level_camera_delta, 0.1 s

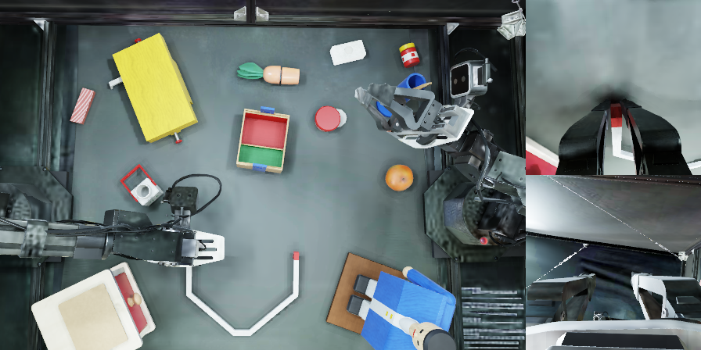R 163 509 170, -86 -18 48, -11 98 18, 37. L -121 823 -75, 0 99 -11, 100 0 0, 9. Camera 835, 4 99 11, 100 -4 0

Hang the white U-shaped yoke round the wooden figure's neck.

R500500500500500500499 L500493500500500500491
